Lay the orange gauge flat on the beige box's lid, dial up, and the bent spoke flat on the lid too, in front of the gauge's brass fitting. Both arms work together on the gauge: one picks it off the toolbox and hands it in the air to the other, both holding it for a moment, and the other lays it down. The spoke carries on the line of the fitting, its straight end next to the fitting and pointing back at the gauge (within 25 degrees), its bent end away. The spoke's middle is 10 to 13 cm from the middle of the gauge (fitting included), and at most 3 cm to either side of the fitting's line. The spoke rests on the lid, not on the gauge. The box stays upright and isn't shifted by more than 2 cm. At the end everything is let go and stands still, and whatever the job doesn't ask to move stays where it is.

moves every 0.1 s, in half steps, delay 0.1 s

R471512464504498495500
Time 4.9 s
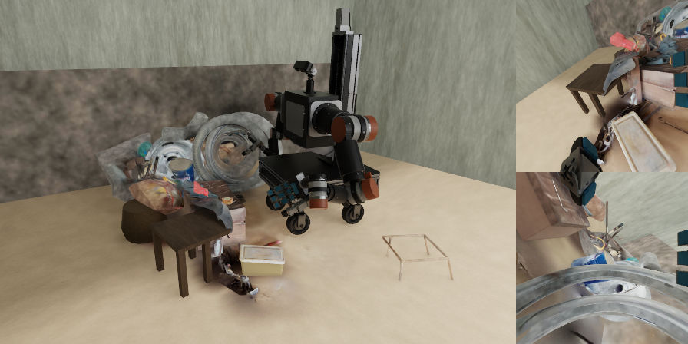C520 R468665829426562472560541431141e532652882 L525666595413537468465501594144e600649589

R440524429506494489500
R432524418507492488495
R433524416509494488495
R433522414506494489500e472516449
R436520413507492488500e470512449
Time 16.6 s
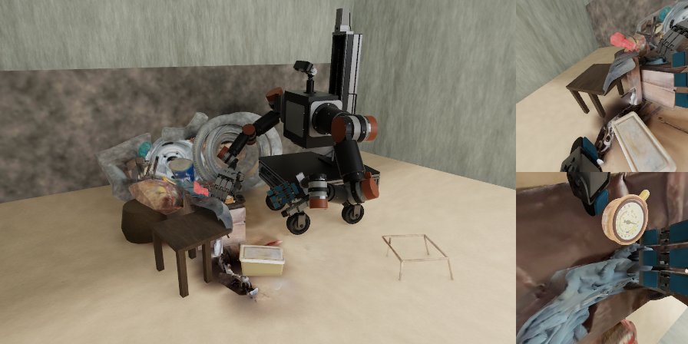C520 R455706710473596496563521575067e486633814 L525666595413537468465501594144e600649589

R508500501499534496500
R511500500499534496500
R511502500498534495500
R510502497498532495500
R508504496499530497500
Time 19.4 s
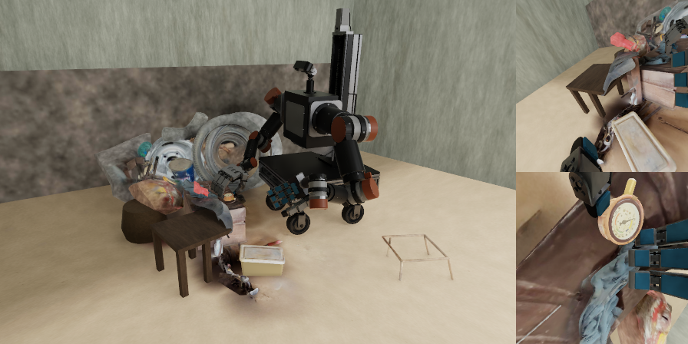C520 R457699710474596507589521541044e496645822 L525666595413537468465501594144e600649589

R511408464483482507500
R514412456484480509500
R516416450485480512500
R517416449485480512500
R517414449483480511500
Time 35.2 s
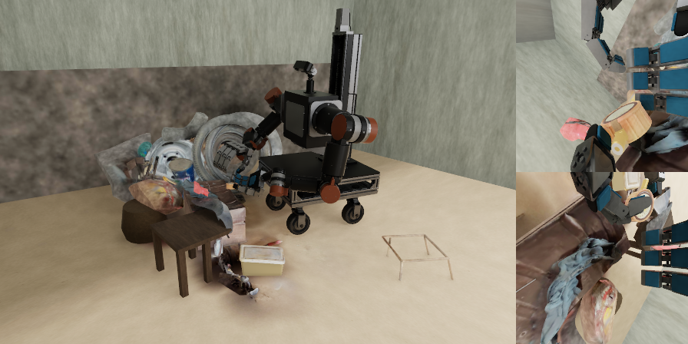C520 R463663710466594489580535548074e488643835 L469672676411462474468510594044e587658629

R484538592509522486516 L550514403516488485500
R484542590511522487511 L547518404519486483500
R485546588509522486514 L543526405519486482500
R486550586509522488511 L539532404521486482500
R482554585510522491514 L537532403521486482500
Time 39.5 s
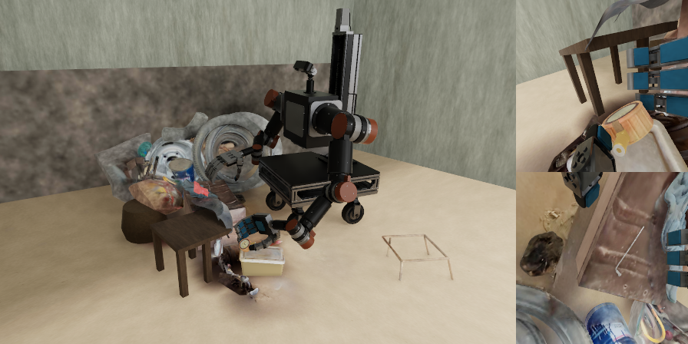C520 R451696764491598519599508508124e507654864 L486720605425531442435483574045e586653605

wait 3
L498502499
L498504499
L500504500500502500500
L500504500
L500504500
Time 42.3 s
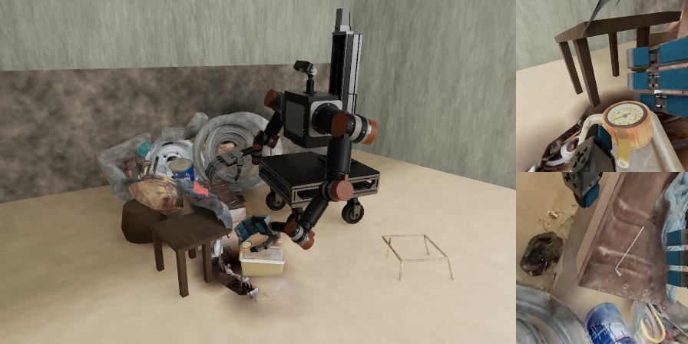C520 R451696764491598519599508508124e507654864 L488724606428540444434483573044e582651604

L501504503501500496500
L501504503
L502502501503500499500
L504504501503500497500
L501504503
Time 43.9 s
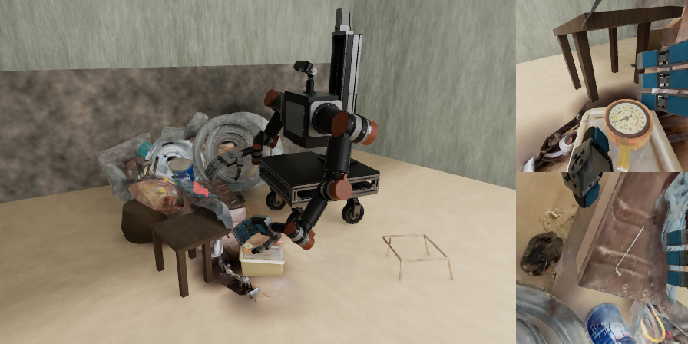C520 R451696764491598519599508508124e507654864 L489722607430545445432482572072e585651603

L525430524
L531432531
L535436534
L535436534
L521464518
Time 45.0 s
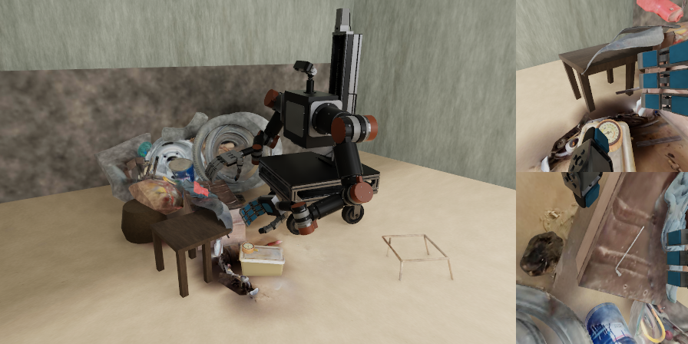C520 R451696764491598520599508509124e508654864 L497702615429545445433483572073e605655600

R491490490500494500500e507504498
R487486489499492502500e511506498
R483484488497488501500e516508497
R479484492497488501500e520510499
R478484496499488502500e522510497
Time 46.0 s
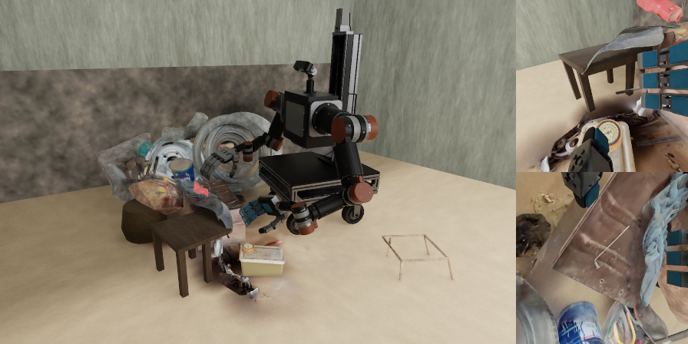C520 R444691763484597517595510531125e517658862 L497702615429545445433483572073e605655600

R497514526501488498500e527510495
R502516524501488498500e526510492
R507518522499490496500e522508493
R504518523501492498500e518506496
R507512515e514504497
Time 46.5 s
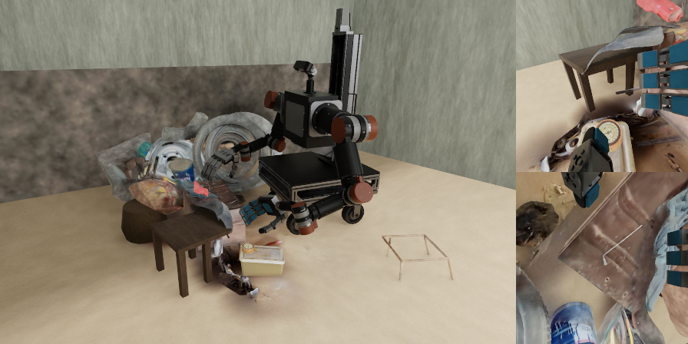C520 R444695769484597516590508542125e523660861 L497702615429545445433483572073e605655600

R505506508501498498500e507502498
R503502503e501502498
hold
hold
hold
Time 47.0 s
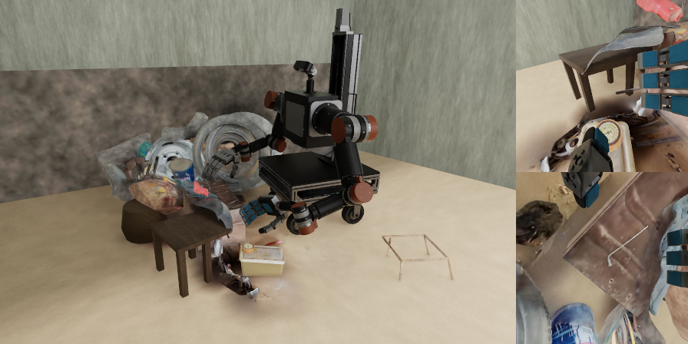C520 R445696771485598516590507543125e526661860 L497702615429545445433483572073e605655600

hold
R500510500
R498518499
R501518498
R501516498
R501516498
R500514500
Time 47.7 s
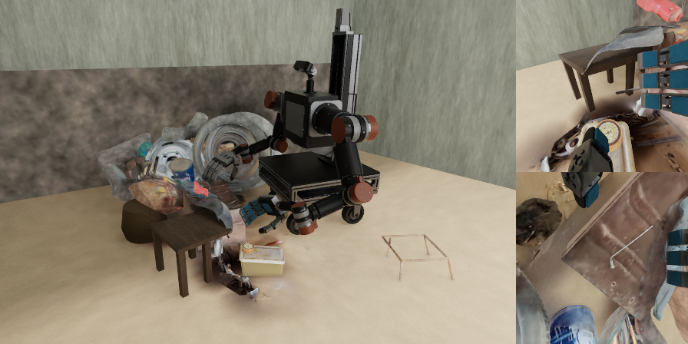C520 R444701771484597516590507543125e528662857 L497702615429545445433483572073e605655600

R500510500
R500510500
R500510500
R501510498
R501508498
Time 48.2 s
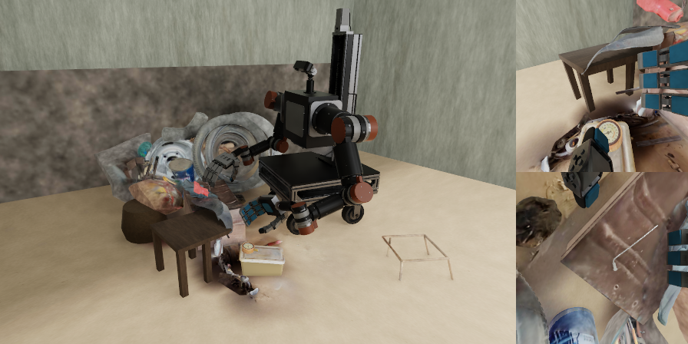C520 R444704771484597516590507543125e529662854 L497702615429545445433483572073e605655600

R500508500
R500508500
R500506500
R500504500
R500504500
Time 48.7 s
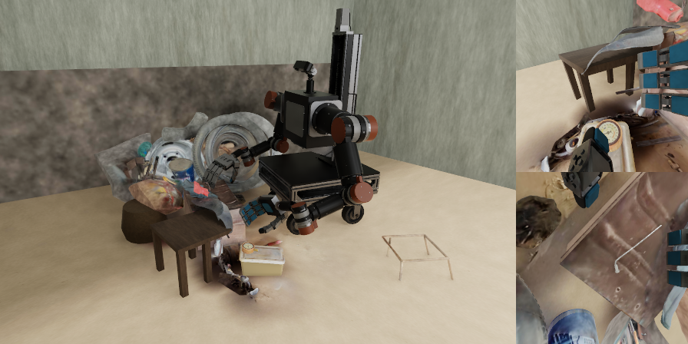C520 R444705771485598516590507543125e530663853 L497702615429545445433483572073e605655600

R500504500
R500506500
R501506498
R501504498
R500504500
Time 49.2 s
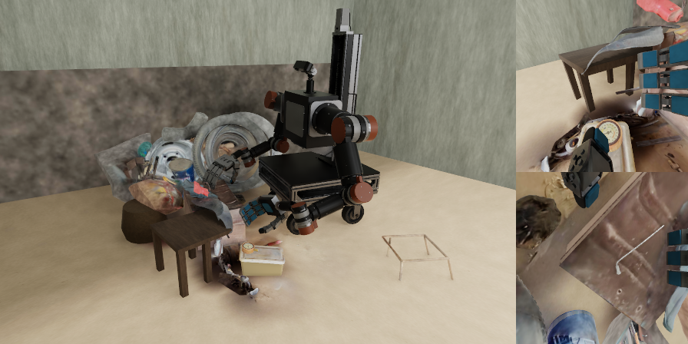C520 R444707771485598516590507543125e531663851 L497702615429545445433483572073e605655600

R500504500
R498504499
R498504499
R500504500
hold
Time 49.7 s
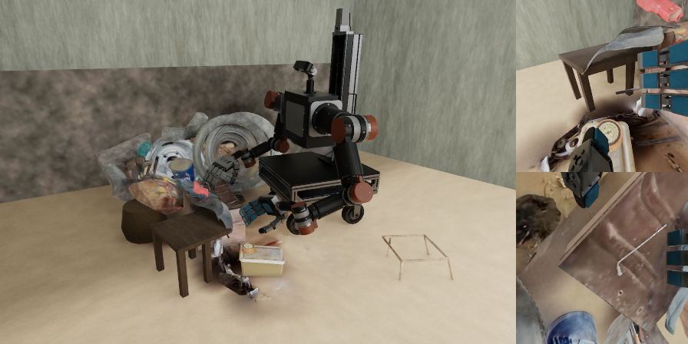C520 R444708771485598516590507543125e531663851 L497702615429545445433483572073e605655600

hold
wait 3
R500502500
R500504500
R500504500
hold
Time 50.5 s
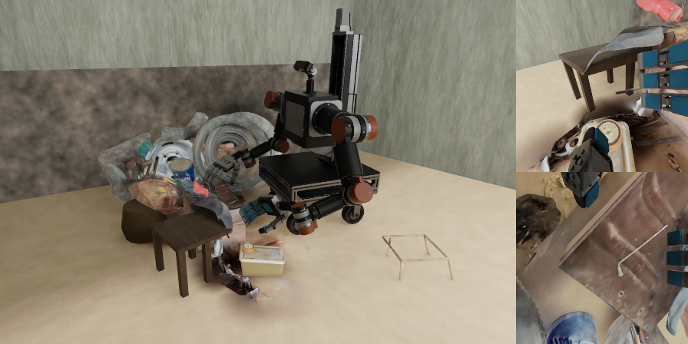C520 R444709771485598516590507543125e531663850 L497702615429545445433483572073e605655600

R500504500
R500504500
R500504500
hold
R498504499
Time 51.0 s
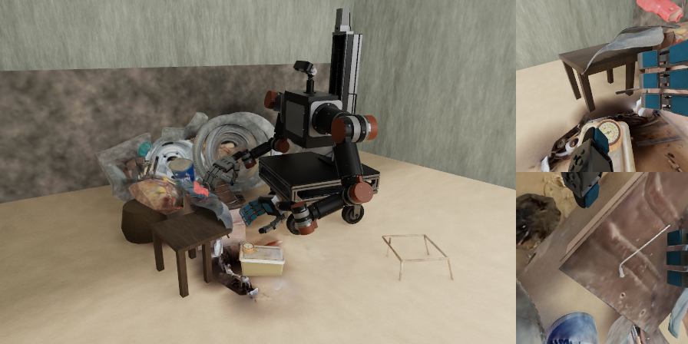C520 R444710771485598516590507543125e532663849 L497702615429545445433483572073e605655600

R498504499
R500504500
R500500500
hold
hold
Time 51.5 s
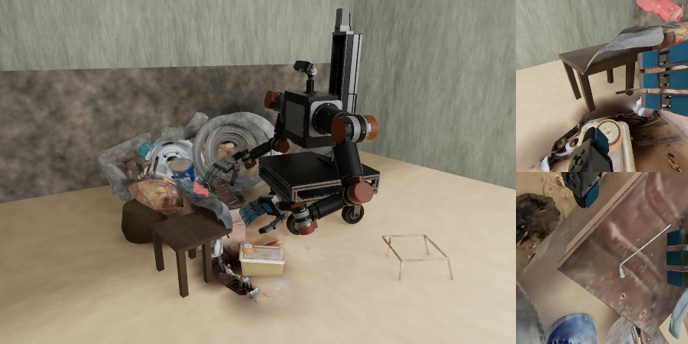C520 R444710771485598516590507543125e532663849 L497702615429545445433483572073e605655600

hold
R501500503
R503502503
R505502504
R507502505500496500500
R509502505
R509500503500496500500
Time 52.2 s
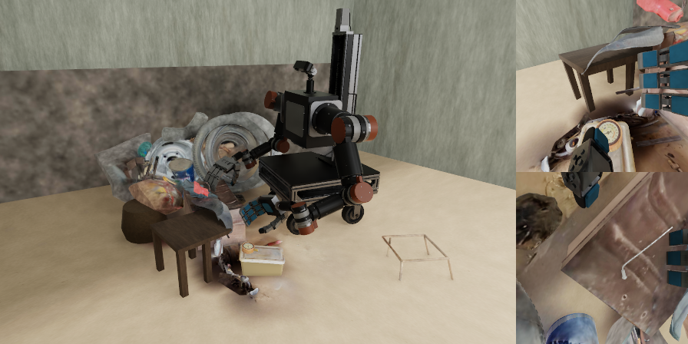C520 R446710772484598516589507545126e532663850 L497702615429545445433483572073e605655600

R513500505
R515502505500496500500
R515502505500494500500
R514500507
R514500509500496500500
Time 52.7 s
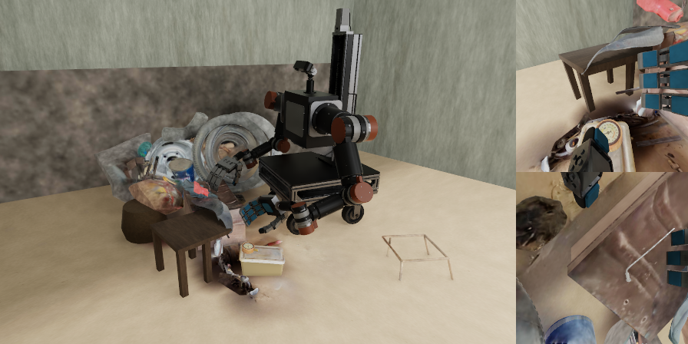C520 R449711773484598515587507548127e533663853 L497702615429545445433483572073e605655600

R514500507e501498520
R509500505
R509502505501496498500
R511500506
R508500507
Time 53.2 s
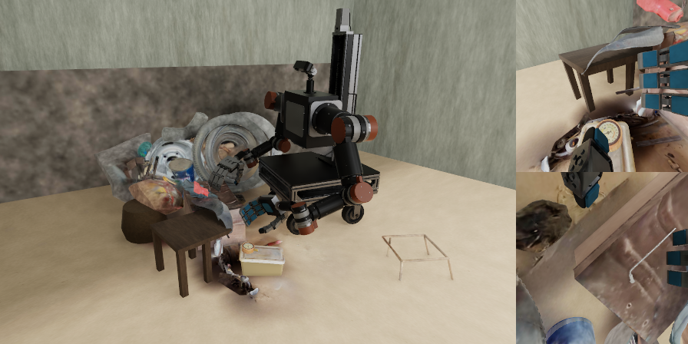C520 R452711775484598514586507551128e534662856 L497702615429545445433483572073e605655600

R509500505500498500500
R507500505
R506500506500496500500
R506500506
R503500503
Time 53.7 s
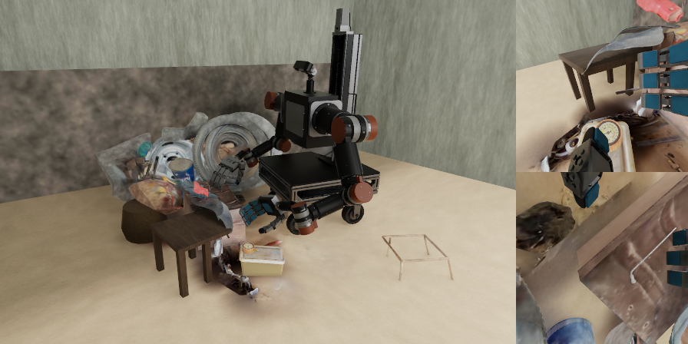C520 R454711776484598514585507553128e535662858 L497702615429545445433483572073e605655600

R503500503
R505500504
R505500504
R505500504500498500500
R503500503
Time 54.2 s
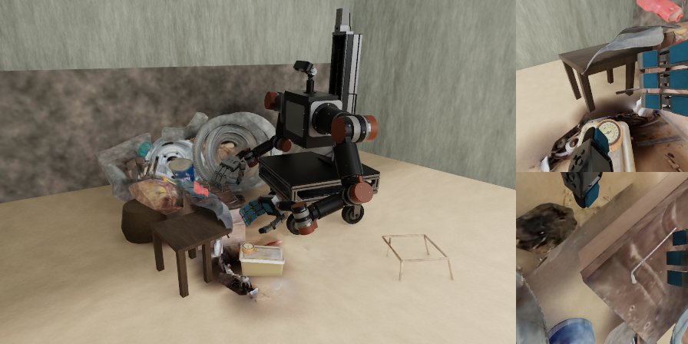C520 R455710777483598514584507553128e535662859 L497702615429545445433483572073e605655600

R503500503
R503500503
R503500503500498500500
R505500504
R505500504
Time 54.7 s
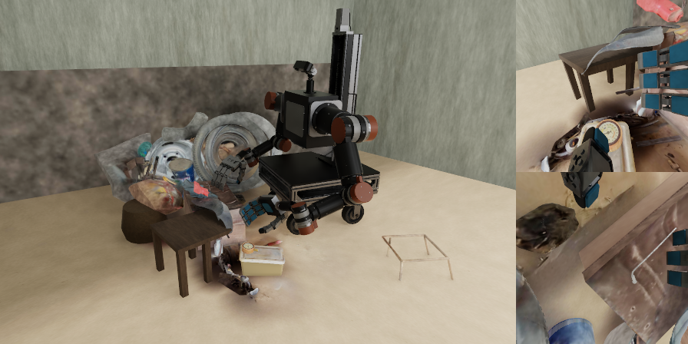C520 R456710778483598514584507554128e536662860 L497702615429545445433483572073e605655600

R503500503
R503500503500498500500
R505500504
R503502503
hold
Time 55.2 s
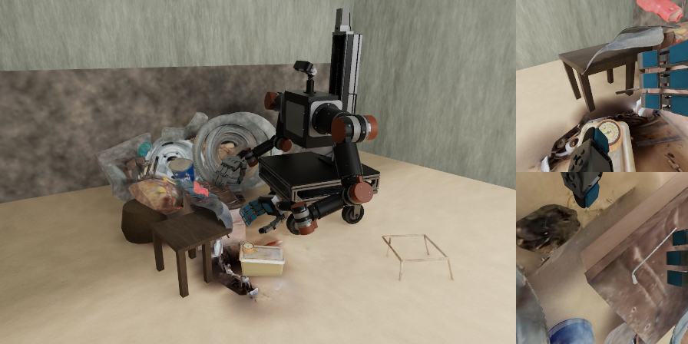C520 R457711778483598513583507555128e536662861 L497702615429545445433483572073e605655600

hold
hold
R500500500
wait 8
R497498497500504500500
R495496492500506500500
R500494489500508500500
R504496489500510500500
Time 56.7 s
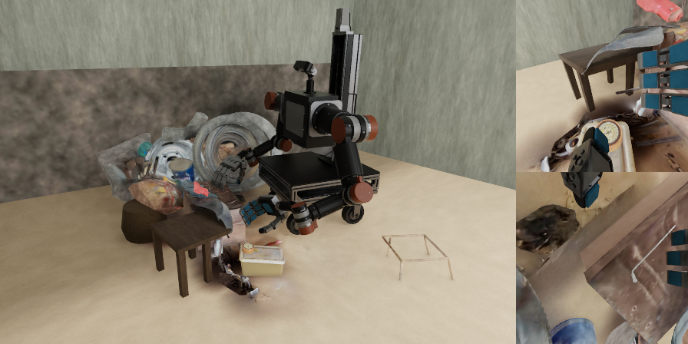C520 R456710777483598514585507552127e537662859 L497702615429545445433483572073e605655600

R507498488500510500500
R506498489500510500500
R507498492500508500500
R507498492500506500500
R505498493500506500500
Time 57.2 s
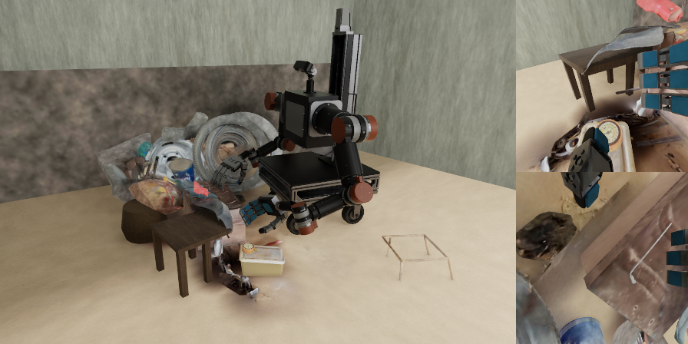C520 R457710775485598516589507544127e543662856 L497702615429545445433483572073e605655600

R504500495
R504500495498504499500
R504500495
R506500496500504500500
R503500497
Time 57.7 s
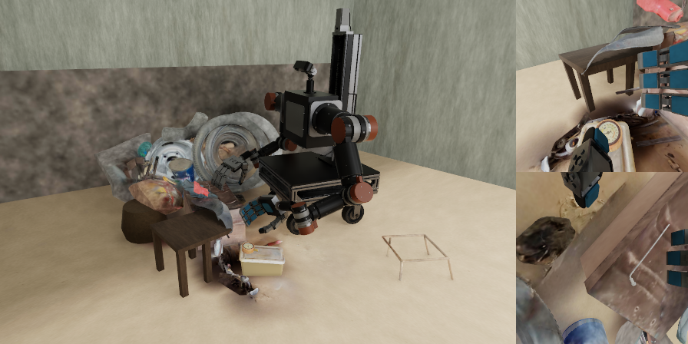C520 R458710773485598516591507540127e546662853 L497702615429545445433483572073e605655600

R504500495500504500500
R503502497
R506502496e504498501
R503500497500504500500e503498503
R503500497
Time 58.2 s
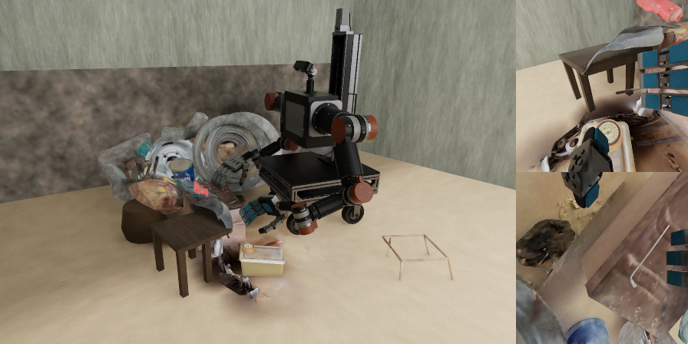C520 R459710773485597517592507538127e548662851 L497702615429545445433483572073e605655600

R506500494
R504500495498502499500
R503500497500504500500
hold
hold
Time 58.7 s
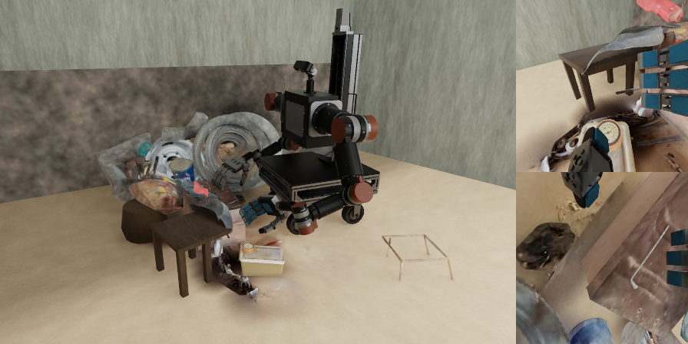C520 R460710772486598517593507536127e550662850 L497702615429545445433483572073e605655600

hold
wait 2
R504502501
R508506503498502499500
R508506507498496499500
R505504508499490497500
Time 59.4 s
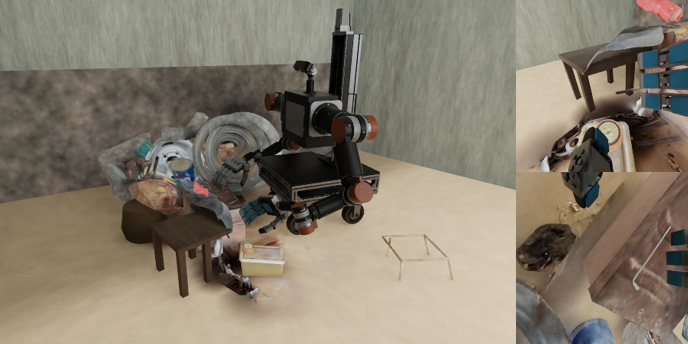C520 R461711772486598516593507536127e551662850 L497702615429545445433483572073e605655600

R502504513500488500500
R502502513501488503500
R502500513502488501500
R502500513500488500500e472498537
R499500508500494500500
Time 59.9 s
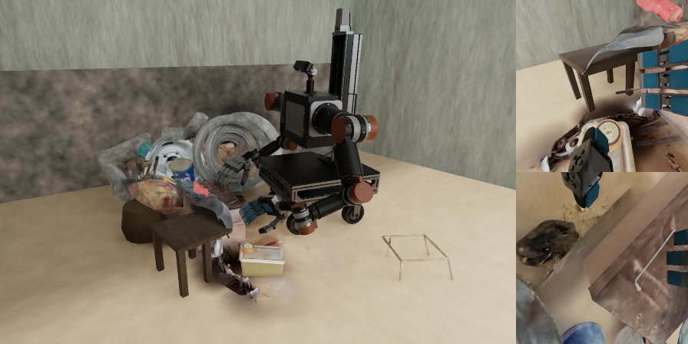C520 R462711775484598514588507547128e545662858 L497702615429545445433483572073e605655600

R500500506502494501500
R501500509502492501500
R501500509500492500500
R499500508500492500500
R499500508500494500500
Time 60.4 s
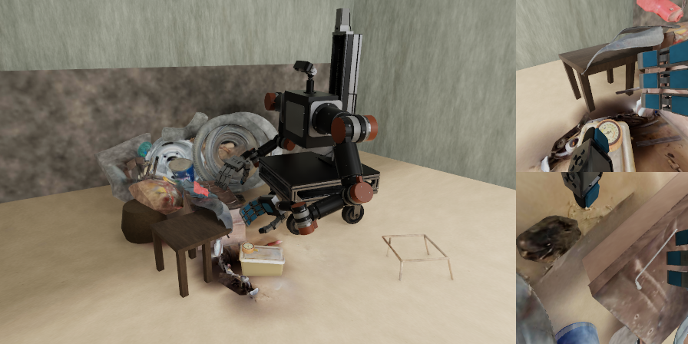C520 R462711777483598514585507552129e542661862 L497702615429545445433483572073e605655600

R500498506500494500500
R500498506
R500500506500496500500
R501500504500494500500
R501500504
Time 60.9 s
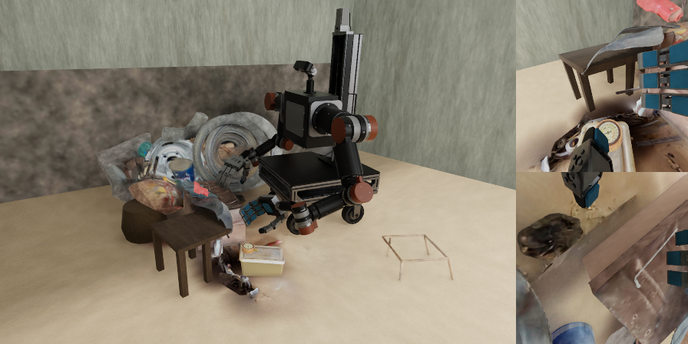C520 R462710779483598512582507557129e539661865 L497702615429545445433483572073e605655600

R501500504500496500500
R501498504500496500500
R499498504
R499500504502496501500
R501500504500494500500
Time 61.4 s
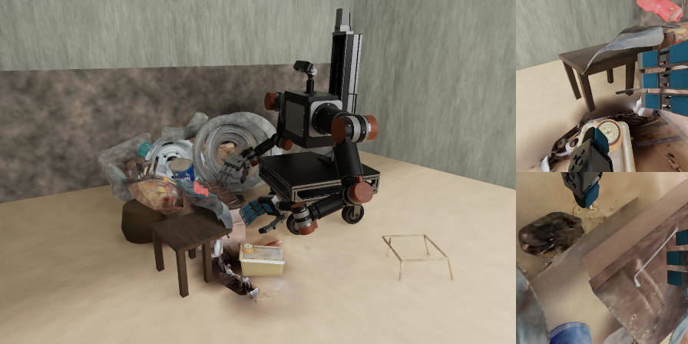C520 R462710780482598512580507559129e537660867 L497702615429545445433483572073e605655600

R500500506
R500500506500496500500
R499498504
R499498504502496501500
hold
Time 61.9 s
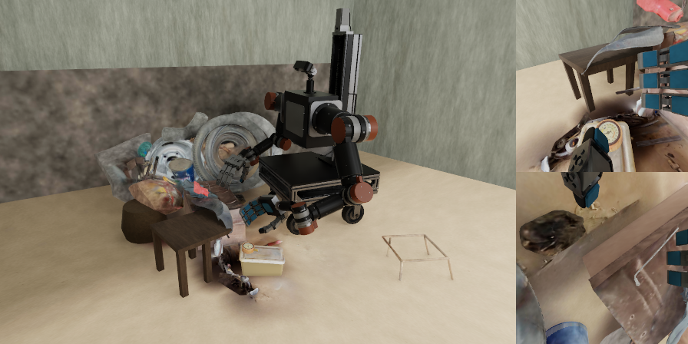C520 R462710781482598511578507562129e535660868 L497702615429545445433483572073e605655600

hold
hold
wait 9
R496498494500502500500
R491498490500504500500
R491498490
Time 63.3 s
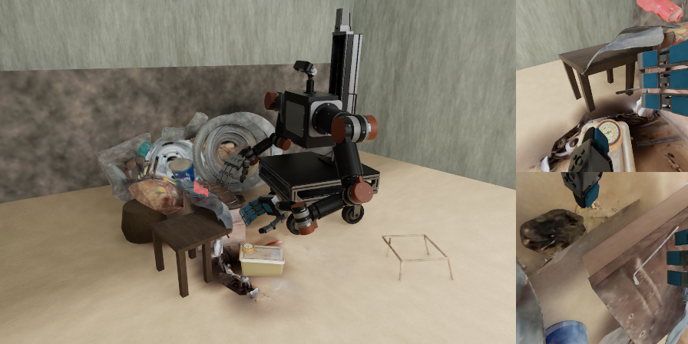C520 R461709780482598512578507562128e534660868 L497702615429545445433483572073e605655600

R495498490500504500500
R498498489500508500500
R500496487500508500500
R500496489
R501498492500502500500
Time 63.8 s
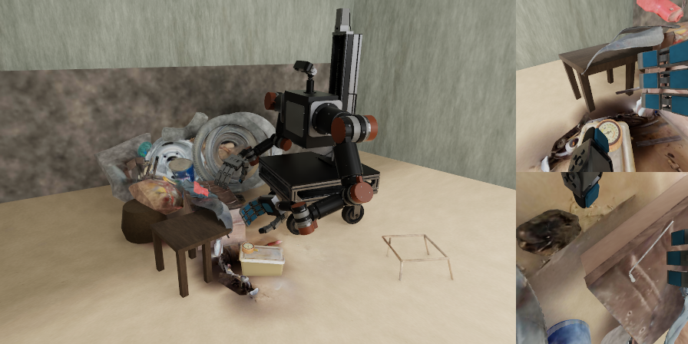C520 R460709778482598513581507558127e535660866 L497702615429545445433483572073e605655600

R502500494500504500500
R505500493500504500500
R506500494500504500500
R506500496500504500500
R504500495
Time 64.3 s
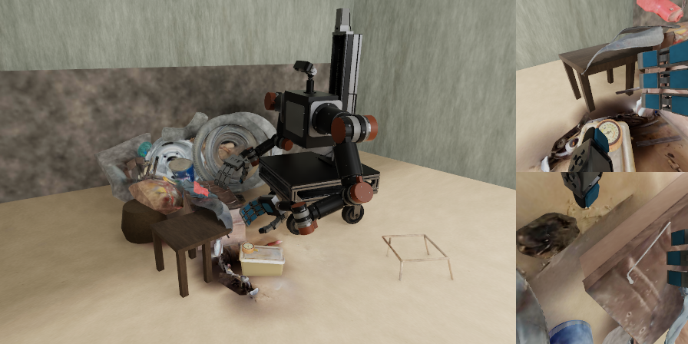C520 R461709776483598514583507555127e537661864 L497702615429545445433483572073e605655600

R504502495500504500500
R504502495
R504500495
R503500497500502500500
R503500497
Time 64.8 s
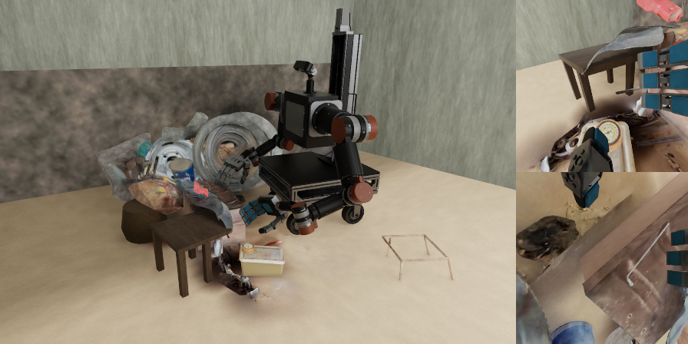C520 R462709775483598514585507553127e540661863 L497702615429545445433483572073e605655600

R503500497500504500500
R503500497
R505500498
R504502499
R504504499
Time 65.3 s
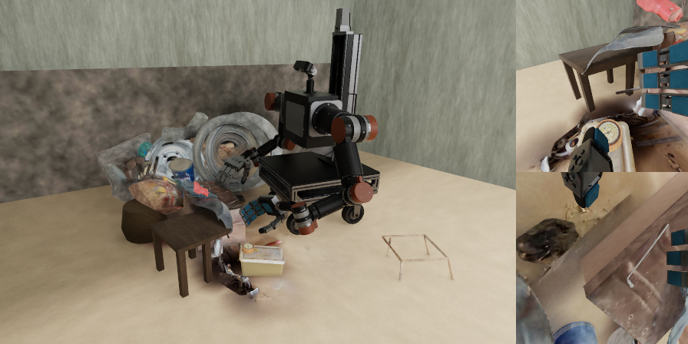C520 R463709774483598515586507551127e542661862 L497702615429545445433483572073e605655600

R503504499
hold
hold
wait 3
R503500503498498499500
R504502506498496499500
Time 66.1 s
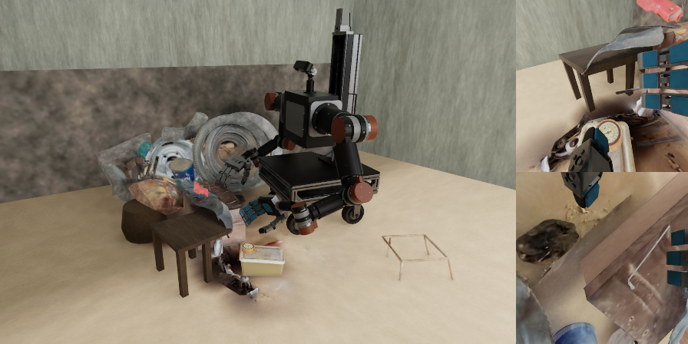C520 R464709774483598514585507552127e542661862 L497702615429545445433483572073e605655600

R503504510500492500500
R502502511500490500500
R499502508
R500504506502496501500
R501502509500492500500
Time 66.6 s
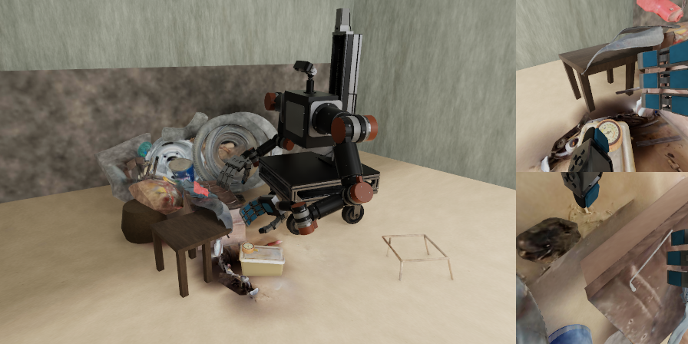C520 R464710776482598513582507557127e540661865 L497702615429545445433483572073e605655600

R502500507500492500500
R502498507
R502498507500494500500
R502500507500494500500
R500500506500496500500
